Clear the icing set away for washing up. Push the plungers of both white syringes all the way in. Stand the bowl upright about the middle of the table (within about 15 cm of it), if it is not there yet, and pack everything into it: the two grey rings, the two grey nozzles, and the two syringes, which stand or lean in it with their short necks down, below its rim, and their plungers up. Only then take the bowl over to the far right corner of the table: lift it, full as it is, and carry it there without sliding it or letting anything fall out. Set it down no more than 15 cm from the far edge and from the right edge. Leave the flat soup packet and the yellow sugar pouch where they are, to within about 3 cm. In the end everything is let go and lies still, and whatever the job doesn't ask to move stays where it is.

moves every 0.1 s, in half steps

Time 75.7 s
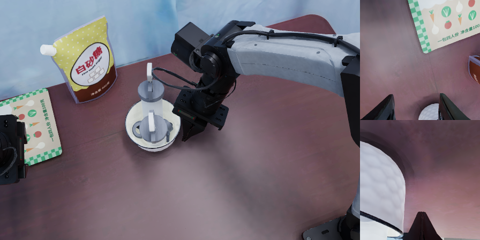C565 R502664316463586465588521458000 L431640297497597522488478597041

R496438505
R498438506
R501442503
R504462499
R504478499
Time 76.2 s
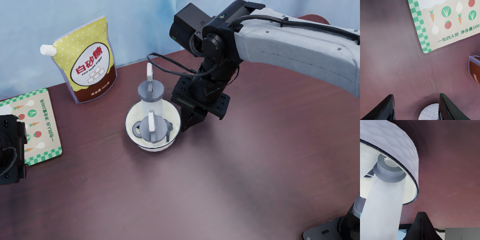C565 R502654317462586466588522458000 L431640297497597522488478597041

R504490499
R501494503
R499494504
R496496505
R497500503
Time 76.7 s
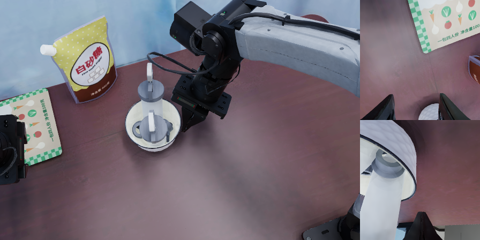C565 R502652317463586465588521458000 L431640297497597522488478597041

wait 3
R499502504508494501500
R498502506516488501500
R498504512527480502523
R496502518537472501523
R496502520545468504516
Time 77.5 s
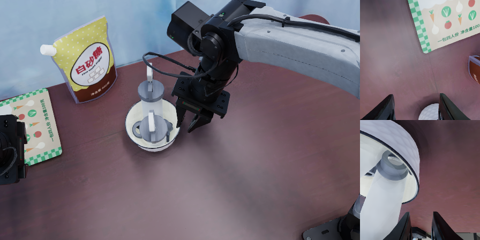C565 R502653318465589471591525467022 L431640297497597522488478597041

R497502522547464502500
R498504525549464503500
R500508527550464501500
R500512527550464501500
R499510531552464502500
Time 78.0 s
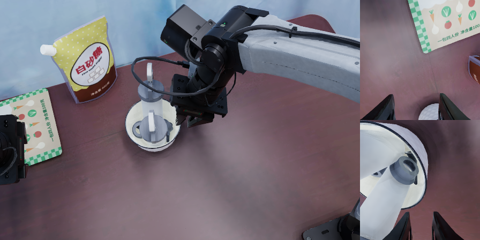C565 R502652320468594487595532494022 L431640297497597522488478597041

R497506535552464502500
R494504538552464502500
R491504541552464502500
R492504539549466503500
R491502535541472503500
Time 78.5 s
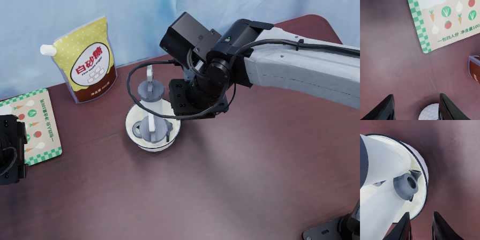C565 R502653324468595504593531521022 L431640297497597522488478597041

R492500533535478503500
R488498532530484503500
R490500531527486502500
R490500531525486502500
R492498525520488502500
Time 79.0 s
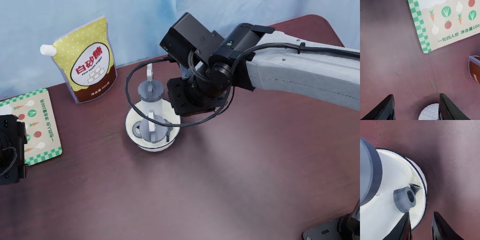C565 R501653327466593512590528532022 L431640297497597522488478597041

R494500519516492501500
R496502513512496502500
R498504512510498501500
R499504510508498501500
R499502510508498501500
